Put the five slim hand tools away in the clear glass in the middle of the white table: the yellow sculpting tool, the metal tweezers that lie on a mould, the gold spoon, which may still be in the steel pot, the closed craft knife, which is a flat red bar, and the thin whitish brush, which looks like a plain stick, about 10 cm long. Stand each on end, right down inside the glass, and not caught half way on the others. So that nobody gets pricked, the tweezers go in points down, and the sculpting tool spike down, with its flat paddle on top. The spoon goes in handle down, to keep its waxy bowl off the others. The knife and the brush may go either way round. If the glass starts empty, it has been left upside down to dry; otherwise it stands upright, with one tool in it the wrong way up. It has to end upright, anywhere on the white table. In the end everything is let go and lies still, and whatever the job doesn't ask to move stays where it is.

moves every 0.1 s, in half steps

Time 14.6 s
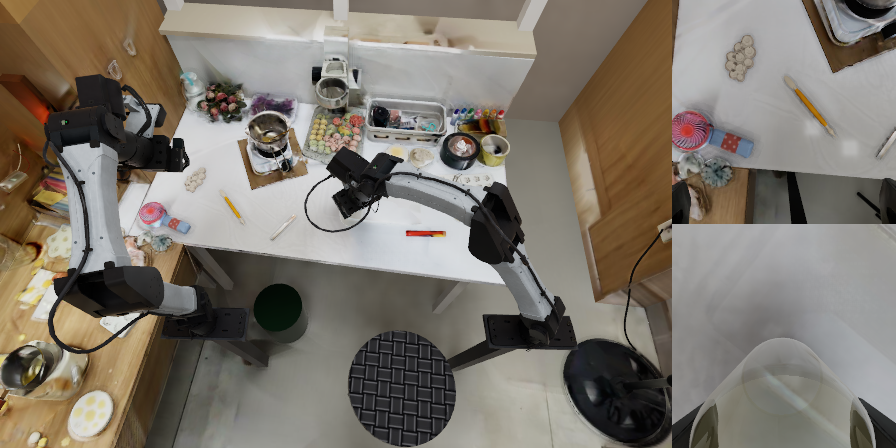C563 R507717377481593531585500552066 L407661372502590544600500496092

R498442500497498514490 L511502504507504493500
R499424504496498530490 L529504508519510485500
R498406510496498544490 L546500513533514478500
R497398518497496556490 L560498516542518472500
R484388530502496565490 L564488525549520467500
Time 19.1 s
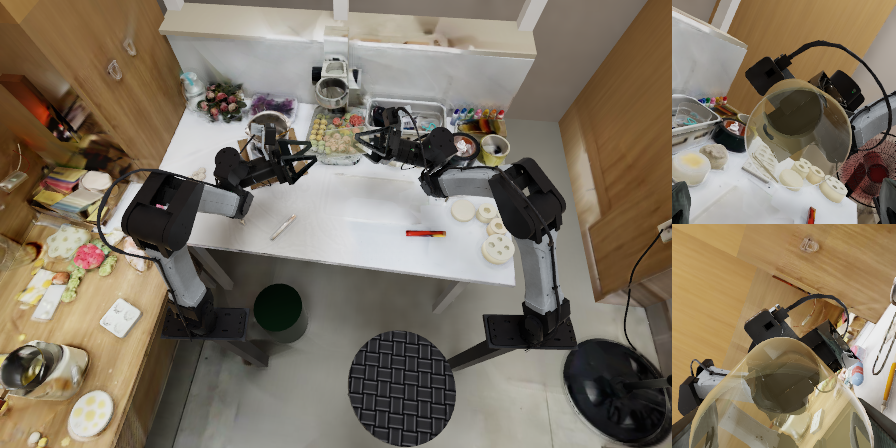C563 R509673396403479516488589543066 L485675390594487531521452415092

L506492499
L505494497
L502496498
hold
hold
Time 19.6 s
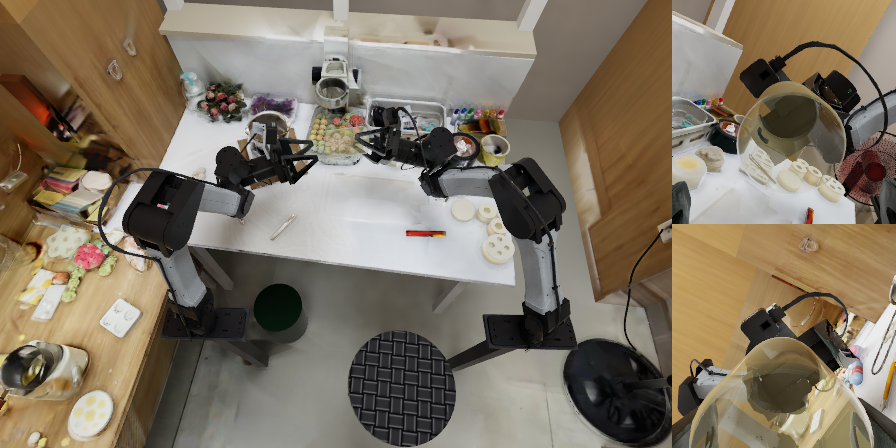C563 R509674396403479516488590543066 L485675389595486529520453414092

hold
hold
hold
L516496501
L535494501
L548492505
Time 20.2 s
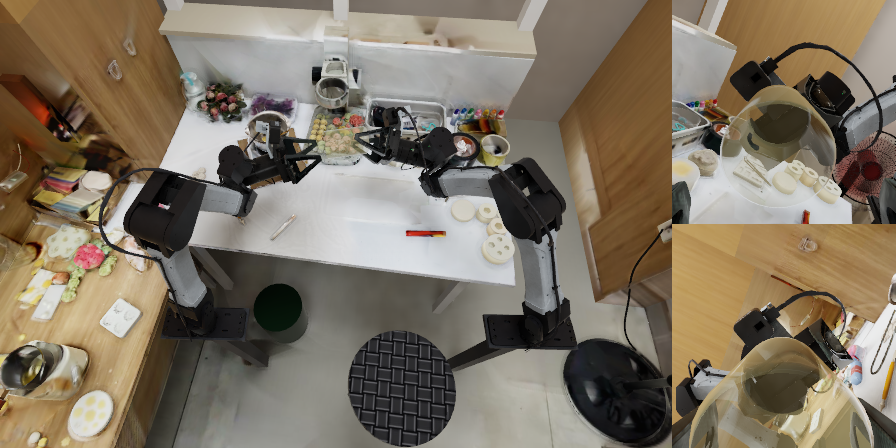C563 R509674396403480516488590543066 L489673388595485526517454413092

L546498513
L534504523498492502500
L525512527496490501500
L524512521498492502500
L521512518498492502500
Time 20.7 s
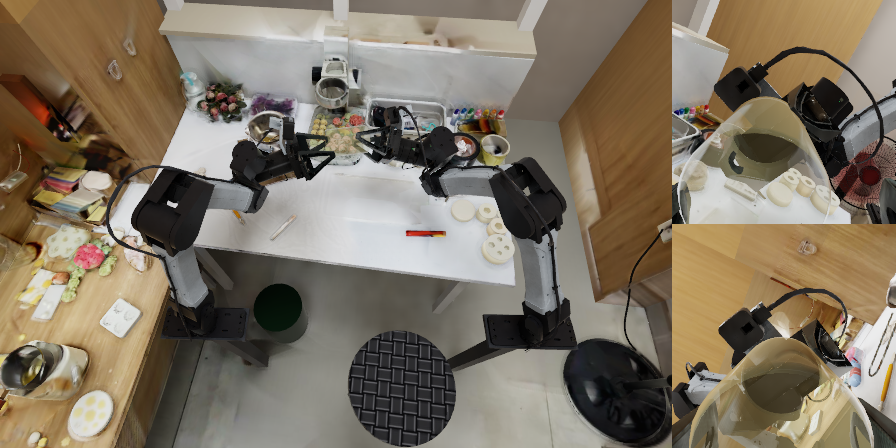C563 R509674397404480517488590543066 L496671390595484526516454413092

L517510518497492504500
L517510518497494504500
L517510520497494504500
L515512517497494504500
L509514516497494504500
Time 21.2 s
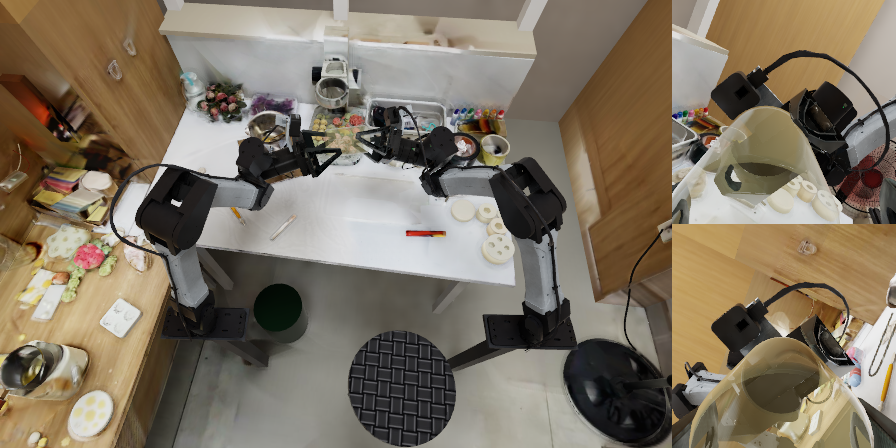C563 R509674397404480517488590543066 L500670391595484526516454413092

L504516513497494504500
L500514512498494502500
L500514512498494502500
L500514510498494502500
L500510508
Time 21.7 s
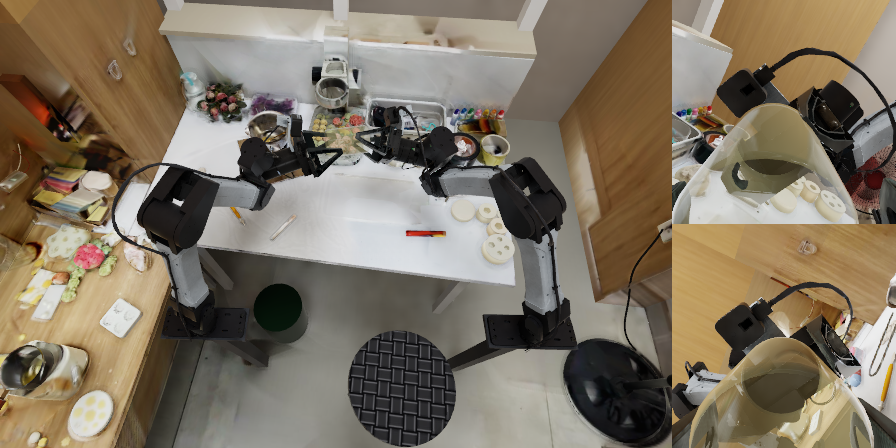C563 R509674397404480516488590543066 L500671392595485528518453413092

L499506506
L500504502
hold
hold
L500502498500500502465
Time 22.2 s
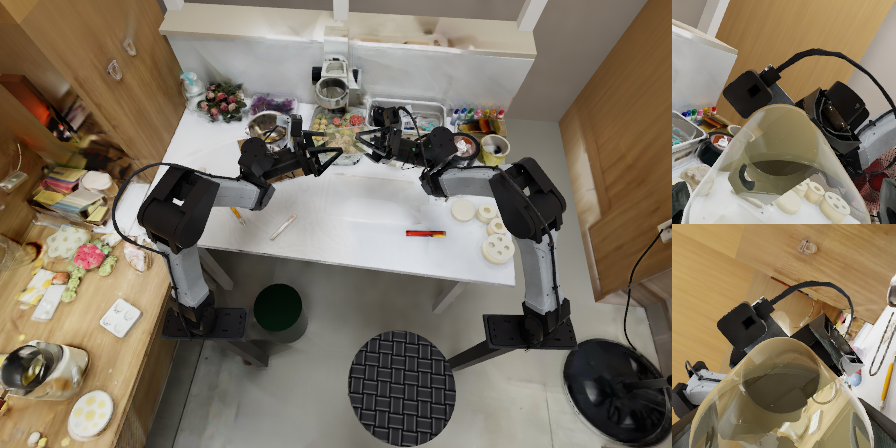C563 R509674396403480516488590543066 L500672393595485529519453414084

L500502498500500502465
L500502498500500500481
L501500496500502500491
L501500496500502500491
L501500496500502500491
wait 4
R500500500498500500526
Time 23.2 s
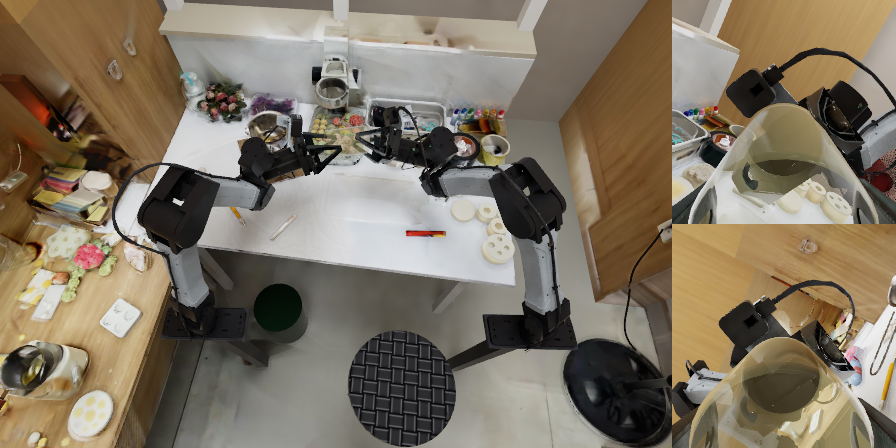C563 R509674396403480516488590543066 L500672393594486530520453414066

R502500500498500500526
R500502500498500500518
R502504500 L498490500
R502504500 L496486499505498497490
R502504500 L496486499505498497490
R517508497 L496486499505498497490
R533512496 L496486499505498497490
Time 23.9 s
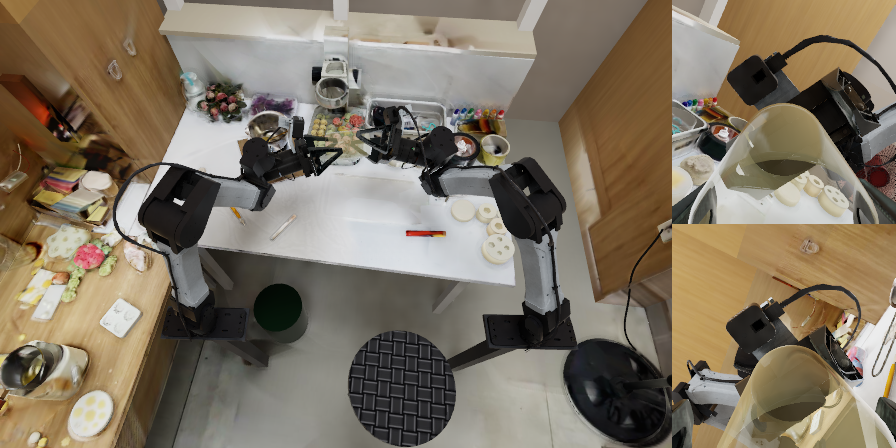C563 R509674396403479516488589543090 L500674392595488529520451415066

R562516488499500496500 L498486500505498497490
R583516480501498494500 L498486500
R596504478505498495500 L498488502
R591488463512498488500 L500496498502498502490
R580484444516496479500 L505502495500500508490
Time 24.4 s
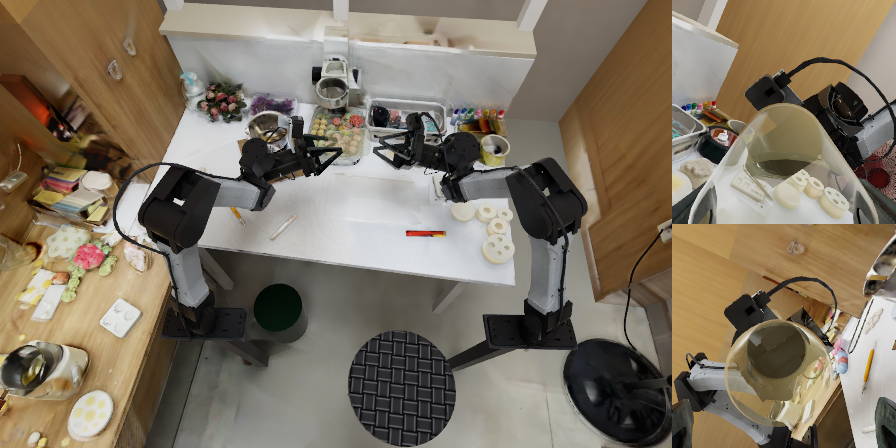C563 R525677394403484519493590542090 L500674392595487529520452414066

R568486436519494473500 L507504493500500512490
R564490435521494467500 L513514486498500522490
R564506435515494462500 L518518481496500530490
R560526440510496461500 L520522479495500534490
R565532439508498459500 L520530479495500538490
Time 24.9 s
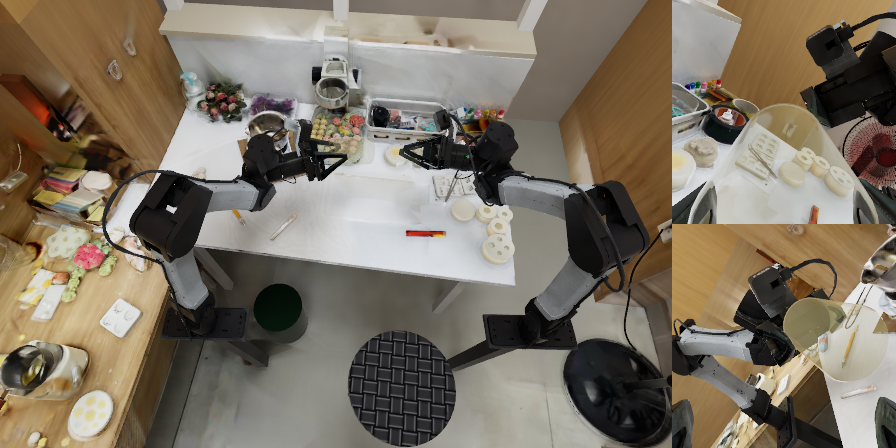C563 R537667382401497517507582557090 L503677389596500528525454415066

R567538438506498456500 L522538482494500542490
R563542437502496458500 L519534485494500540490
R566544433509494455500 L524530482496500544490
R565546429513494454500 L525530476497502548490
R562540431521492453500 L526532470496502554490
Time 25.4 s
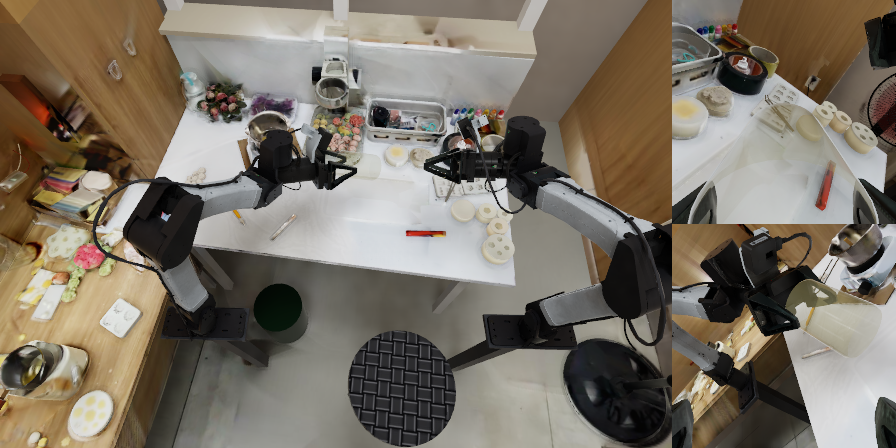C563 R548668373403517519525572564090 L508685386593523528536458417066

R560528434529490455500 L525538466493504556490
R559524440533490455500 L521544463492504560490
R558526442533490455500 L517546463491502559490
R559526440533492455500 L515552464490502561490
R559522440535490456500 L515562464488502563490
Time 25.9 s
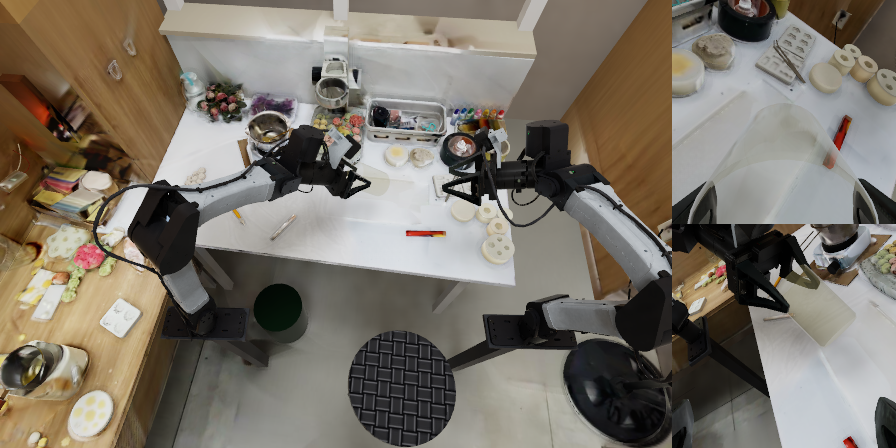C563 R558668362409535522537547580090 L515690379582551526546470416066

R559518440537490456500 L513574466485502564490
R558516442537490458500 L509582463483500566490
R558518444535492458500 L506582460483500566490
R557516446533492457500 L504576460483500566490
R547516456525492466500 L502570460483500566490
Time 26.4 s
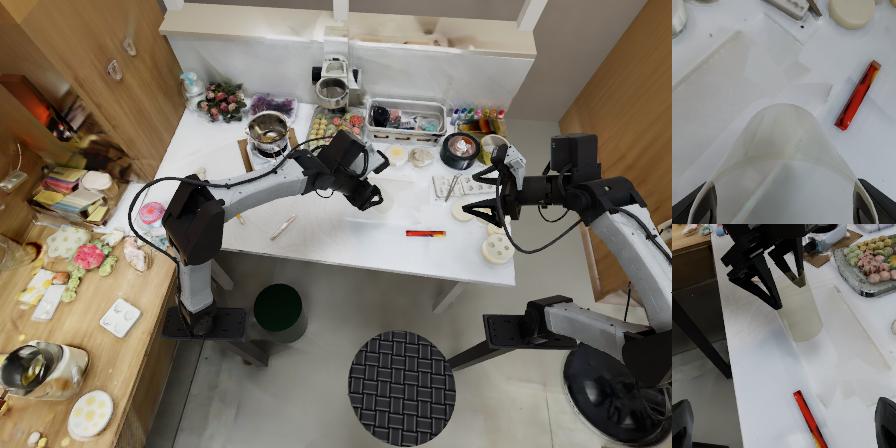C563 R569668352419550532541509591090 L523701373558579522553484417066

R535516466515494474500 L495564460484500562490
R523518476505496483500 L485554464486500552490
R513518484498496489500 L476550467487500548490
R509514487495498493500 L473546470485498544490
R506512491494498497500 L479540473486498540490
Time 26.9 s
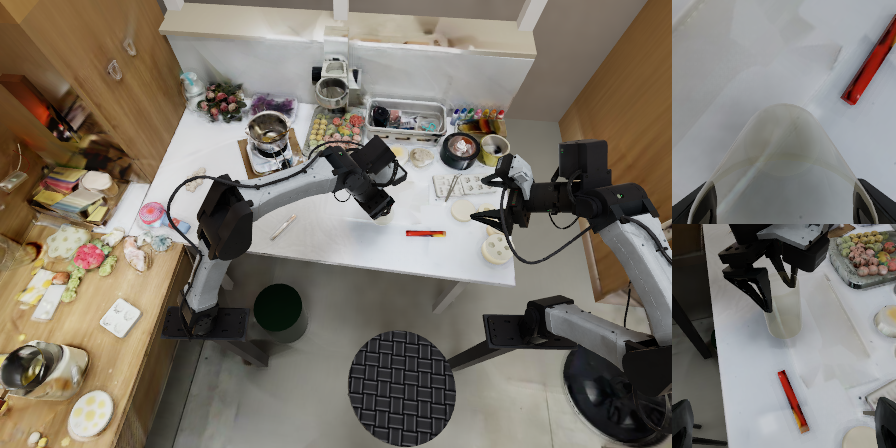C563 R572669349424555534540498592090 L526707369538591519554495416066

R505510493494500499500 L479538471487498536490
R503508493494500499500 L477536469487498534490
R502508492494500501500 L474528475488498528490
R501506494 L476528477489496526490
R501504496 L476528477488496528490
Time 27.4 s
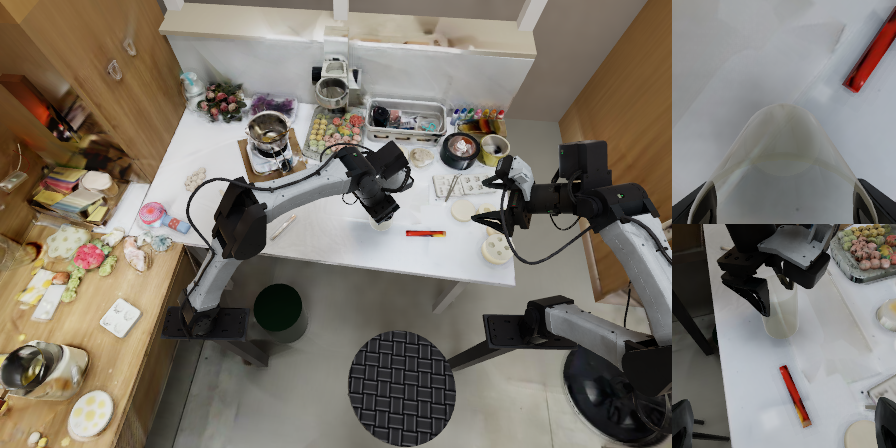C563 R573669349424556533540499592090 L527710367529594518554499416066

L480528478488496528490
R496502497 L478528477487498524490
R496500497 L470526476488498522490
L467522479488496520490
L470518484489496516490
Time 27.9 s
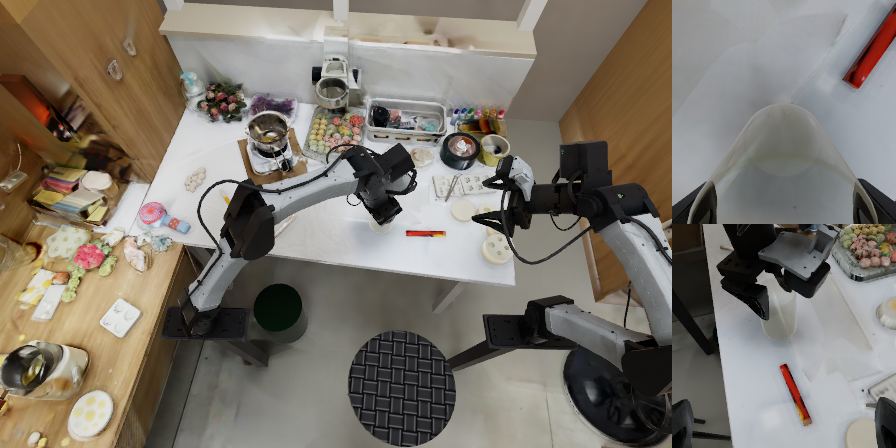C563 R573670349424556533540500592090 L528712366524596517554501416066

L474516485491496517490
L474516485491496515490
L476516485491498515490
L478514486491498513490
L484510489494500509490
